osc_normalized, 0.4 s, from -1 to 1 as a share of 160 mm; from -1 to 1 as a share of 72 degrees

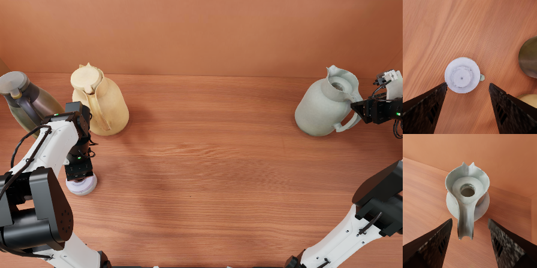R 461 -485 234, 69 27 -67, 38 -93 1, 64. L 297 374 91, -10 36 -93, 92 40 6, 69. Camera 0 7 840, 50 -2 -87, 0 -100 2

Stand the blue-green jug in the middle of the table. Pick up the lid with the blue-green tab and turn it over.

[0.126, 0.054, -0.132, -0.002, 0.004, -0.002, -0.37, -0.015, 0.028, -0.077, 0.000, 0.002, -0.001, -0.48]
